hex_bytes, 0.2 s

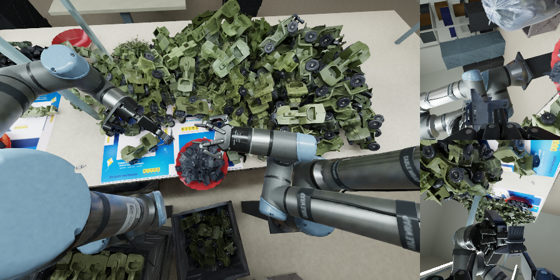R -33 438 196, -95 22 22, -16 29 -95, 52. L -142 466 198, 81 23 -54, -6 95 31, 2. Camera 759, 2 93 37, 100 -2 0

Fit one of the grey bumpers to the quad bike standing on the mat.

7FC8FA96A8FD6EE99866F8587A47469196B96A4FFF
